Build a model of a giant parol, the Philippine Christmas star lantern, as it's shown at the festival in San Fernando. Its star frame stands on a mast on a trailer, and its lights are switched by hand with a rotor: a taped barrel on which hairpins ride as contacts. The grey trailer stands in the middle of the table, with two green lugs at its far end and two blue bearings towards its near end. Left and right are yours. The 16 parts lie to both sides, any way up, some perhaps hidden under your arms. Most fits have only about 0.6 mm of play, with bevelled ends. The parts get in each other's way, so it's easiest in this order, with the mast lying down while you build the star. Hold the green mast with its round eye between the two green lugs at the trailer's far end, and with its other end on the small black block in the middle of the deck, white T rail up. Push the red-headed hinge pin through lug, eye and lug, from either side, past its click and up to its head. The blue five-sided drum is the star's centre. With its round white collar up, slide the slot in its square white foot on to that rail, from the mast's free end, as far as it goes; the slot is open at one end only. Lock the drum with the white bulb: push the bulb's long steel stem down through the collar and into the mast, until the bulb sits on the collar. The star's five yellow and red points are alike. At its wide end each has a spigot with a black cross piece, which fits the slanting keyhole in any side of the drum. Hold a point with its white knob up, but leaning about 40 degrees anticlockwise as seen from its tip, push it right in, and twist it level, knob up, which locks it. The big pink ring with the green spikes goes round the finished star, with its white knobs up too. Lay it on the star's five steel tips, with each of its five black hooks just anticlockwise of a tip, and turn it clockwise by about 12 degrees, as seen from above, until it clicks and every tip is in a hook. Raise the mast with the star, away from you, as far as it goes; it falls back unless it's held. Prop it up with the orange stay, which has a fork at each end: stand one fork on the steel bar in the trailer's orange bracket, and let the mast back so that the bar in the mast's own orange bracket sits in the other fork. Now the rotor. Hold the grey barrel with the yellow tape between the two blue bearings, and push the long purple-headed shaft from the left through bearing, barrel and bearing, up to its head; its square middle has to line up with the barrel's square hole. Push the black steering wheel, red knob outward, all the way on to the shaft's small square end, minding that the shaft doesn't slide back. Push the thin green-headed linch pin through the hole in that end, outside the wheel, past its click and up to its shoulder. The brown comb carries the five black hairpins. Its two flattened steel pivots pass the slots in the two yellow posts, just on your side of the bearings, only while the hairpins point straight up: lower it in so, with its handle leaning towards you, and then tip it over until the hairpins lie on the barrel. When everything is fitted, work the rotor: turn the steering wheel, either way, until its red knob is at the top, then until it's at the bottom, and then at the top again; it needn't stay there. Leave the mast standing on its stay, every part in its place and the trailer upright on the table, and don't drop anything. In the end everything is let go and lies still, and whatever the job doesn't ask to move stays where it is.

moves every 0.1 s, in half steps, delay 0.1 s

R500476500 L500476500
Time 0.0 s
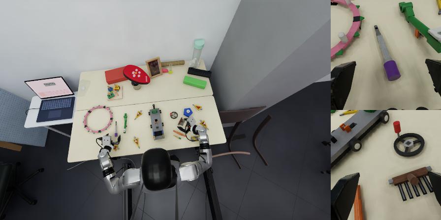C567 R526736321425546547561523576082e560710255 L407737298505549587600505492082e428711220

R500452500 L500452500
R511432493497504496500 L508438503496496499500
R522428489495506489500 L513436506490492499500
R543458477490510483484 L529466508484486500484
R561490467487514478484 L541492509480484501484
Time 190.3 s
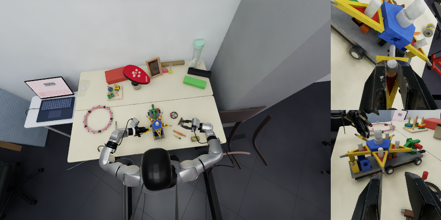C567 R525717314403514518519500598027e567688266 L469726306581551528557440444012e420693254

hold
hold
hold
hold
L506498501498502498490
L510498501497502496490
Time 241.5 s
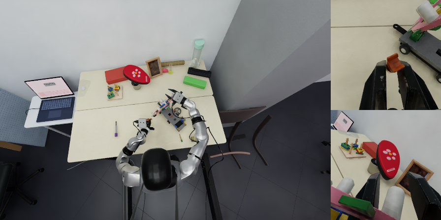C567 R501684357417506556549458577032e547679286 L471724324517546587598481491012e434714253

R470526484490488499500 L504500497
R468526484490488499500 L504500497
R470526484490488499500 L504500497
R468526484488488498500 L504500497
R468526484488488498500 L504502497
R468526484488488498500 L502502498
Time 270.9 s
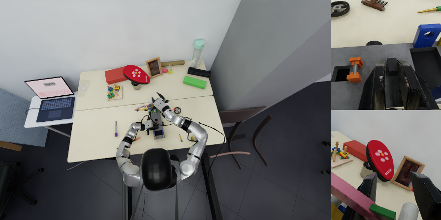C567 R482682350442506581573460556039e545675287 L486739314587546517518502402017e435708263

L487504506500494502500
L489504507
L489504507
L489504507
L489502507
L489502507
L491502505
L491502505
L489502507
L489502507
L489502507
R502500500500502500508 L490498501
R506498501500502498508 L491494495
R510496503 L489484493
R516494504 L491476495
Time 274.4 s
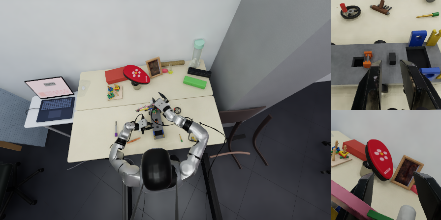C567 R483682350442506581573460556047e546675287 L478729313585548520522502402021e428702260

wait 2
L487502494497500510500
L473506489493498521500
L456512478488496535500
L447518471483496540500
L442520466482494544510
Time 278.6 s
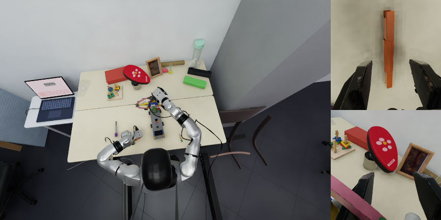C567 R481683360442525577571469563047e536671290 L440744288499600499542499409044e420687257

L501512504
L501514504
L501510504
L501504504
L501500504
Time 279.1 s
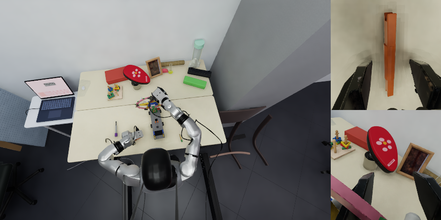C567 R481683360442525577571469563047e536671290 L440747288500600499542499409044e420688257

hold
hold
L502500502500502500460
L502500502500502500460
L502500498498500500472
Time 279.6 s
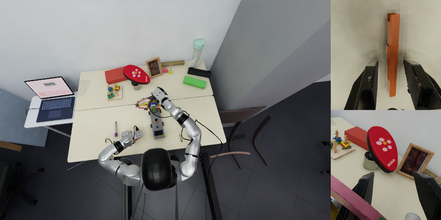C567 R481683360442525577571469563047e536671290 L440747289499600500541501409012e420688257

L502500496498500500490
L502500496498500500490
L502500498498500500490
hold
hold
hold
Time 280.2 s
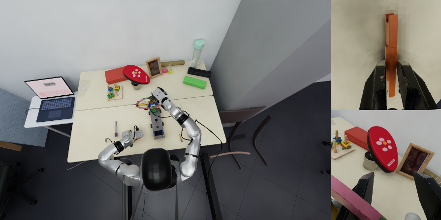C567 R481683360442525577571469563047e536671290 L440747289499600500541500409012e420688258

hold
L500484500
L500466500
L503448508509502493490
L506444515514502488490
L519446529525502479490
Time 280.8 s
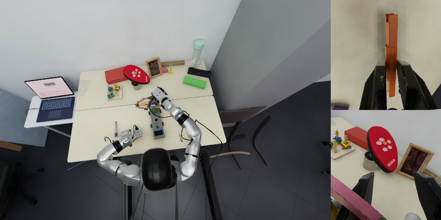C567 R481683360442525577571469563047e536671290 L441740289502600502541501409012e419686256

L529450538532502472490
L533454544536500468490
L534452549538498469490
L536454551540496471490
L536458551540494471490
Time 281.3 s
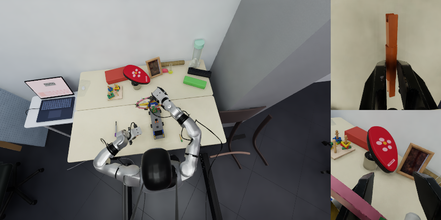C567 R481683360442525577571469563047e536671290 L447733296521595521542510410012e417685251

L538462549540492471490
L540462549540490471490
L540462549538486471490
L538464547538484471490
L537466545536480472490
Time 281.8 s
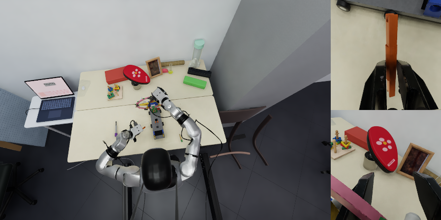C567 R481683360442525577571469563047e536671290 L456728305539580545553521418012e418693248

L535468543534478474490
L535470541532476474490
L532474536530474473490
L532476534527474475490
L530476532525472475490
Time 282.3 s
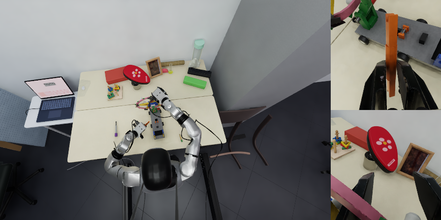C567 R481683360442525577571469563047e536671290 L466723313545558568570524433012e424705248

L530480530523470475490e557562499
L529482528521468474490e563560498
L523484529519464478490
L523488527517464480490
L527496524513464479490
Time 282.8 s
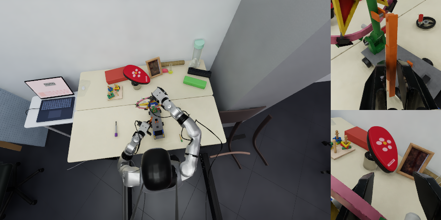C567 R481683360442525577571469563047e536671290 L474720319538538584588514454012e437718248

L525500523511464479490
L521504523508464481490
L518506518506468485490
L516506514505476489490
L513504512505482491490
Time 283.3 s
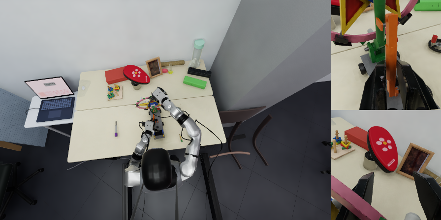C567 R481683360442525577571469563047e536671290 L479721325519529594598502479012e452724247

L513504510505484491490
L513504508503486490490
L513504508503486492490
L513502508503486492490
L512500503505492495490
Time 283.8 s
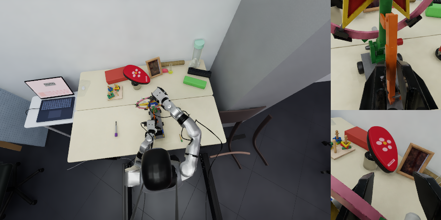C567 R481683360442525577571469563047e536671290 L480724328507527596600495494012e458725247

L510496499
L510492497
L511492495
L511492495
L511490495
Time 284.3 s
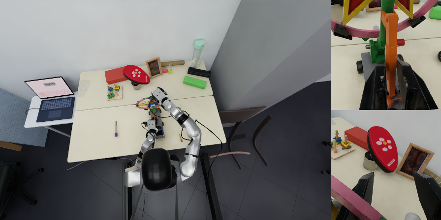C567 R481683360442525577571469563047e536671290 L480724328506527596600493496012e460725247

L508492497
L504494499
hold
hold
hold
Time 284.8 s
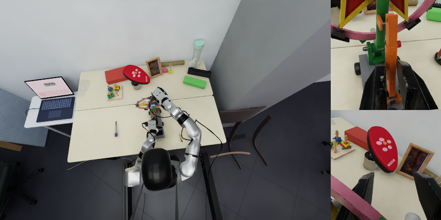C567 R481683360442525577571469563047e536671290 L481723328506525597600494495012e460725246

hold
L502504498
L503508494500498500490
L503512494
L502512496
L502514498
L502516498
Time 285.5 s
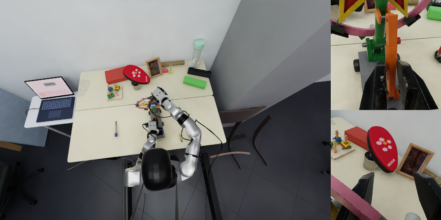C567 R481683360442525577571469563047e536671290 L482725327506525597600493496012e460725245

L500514498
Re500500500 L500508500e494500501
L500508500
L502512500
L500510500
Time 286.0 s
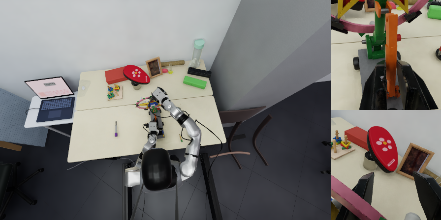C567 R481683360442525577571469563047e536671290 L482727327505524597600494496012e459726244

L500508500
hold
L500504500
hold
hold
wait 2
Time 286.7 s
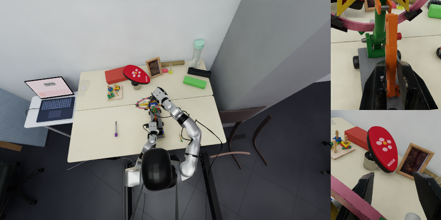C567 R481683360442525577571469563047e536671290 L482727327505524597600494496012e459726244

hold
R500500498 L500504502492500499490
R499500496502500502500 L499504504486500496490
R501500494 L501506504480502496490
R503498494504502502500 L501506504480502496490
R505498495 L501504504484500496490
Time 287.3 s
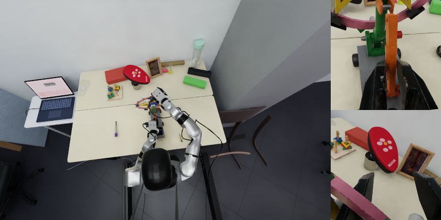C567 R481684359442524578571468563047e536671290 L482728328506532594600492497012e460725246

R502498496e508502499 L502504502490500497490e502496512
R504498499 L500504500492500497490
R504498499502500502500 L502502500492502499490
R504496499 L502504500490502499490
R504496501e506504499 L502502500494500499490e501498508
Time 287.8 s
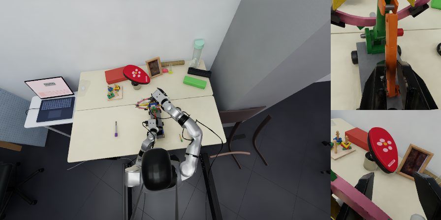C567 R481683358442523578571468563047e537671290 L482728328506537593599490497012e461724249

R506498501504502502500 L502502500494500497490
R506498499 L502502500494500497490
R505496493506500501500 L502504500494502499490
R505494489510500503500
R505494491508500503500
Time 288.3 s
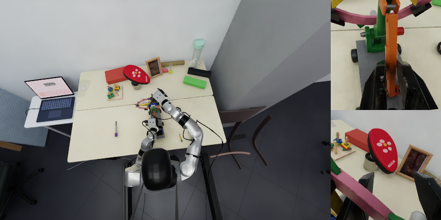C567 R482683357442521579571467562047e539672289 L482728328507540591599489498012e461724250

R502494488508500503500
R503494488508500503500
R505494489508500503500
R503494488510500501500
R504494486510502501500
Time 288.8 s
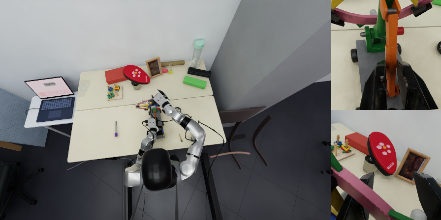C567 R482683354441517579572465560047e542673288 L482728328507541591599489498012e461724251

R505494491508502503500
R507494489
R509494489
R512494487 L500500498502500500490
R507496491
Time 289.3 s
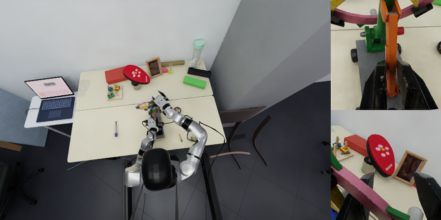C567 R483682352442513580572463559047e544673288 L482728329507541591599489498012e461724251

R505498495
hold
R504498501
R506498503
R506498503
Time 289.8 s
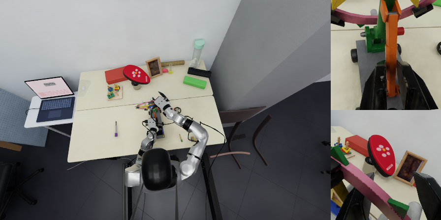C567 R483682351441513580572463559047e545673287 L481728328507540591599488498012e461724250

R504498502
hold
hold
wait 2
L500500500500500500520
L500500500500500500520
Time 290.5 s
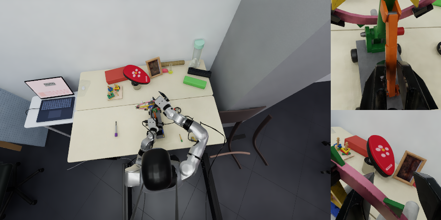C567 R484682351442513580572463558047e546673287 L482728328507540591599489498014e461724250

L500498500500500500514
L499490506
L497490506
L499490504
L499492504
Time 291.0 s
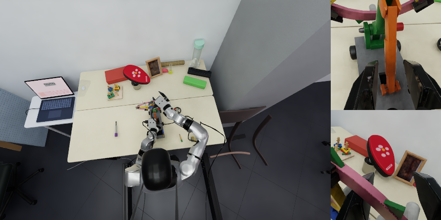C567 R484682351442513580572463559047e546673287 L482729328507542591599489497030e461724250

L500494502
L500496502
hold
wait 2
R503500494
R507500491
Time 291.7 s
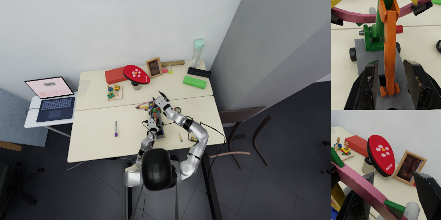C567 R484682351442513580572463558047e546673287 L482729328507541591599489497030e461724250

R508498485
R503498488
R503498488
R506496487
R508496485
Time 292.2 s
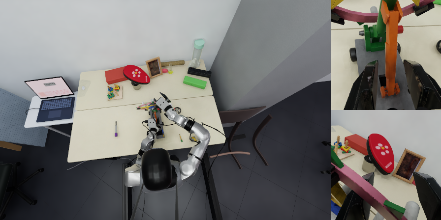C567 R486682349442513580572463558047e548673286 L482729328507541591599489497030e461724250

R504496486
R502494486
R506494487
R508494485
R505494489
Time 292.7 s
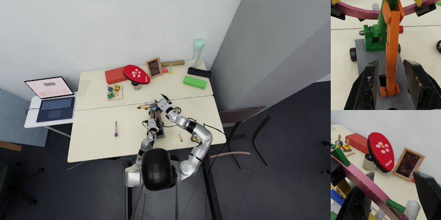C567 R488682346442514580572463558047e551673284 L482729328507541591599489497030e461724250

R499494492
R498494498
R498494498
R500496500
R500496500
R498496500
R498496500
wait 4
R502502500500500500514
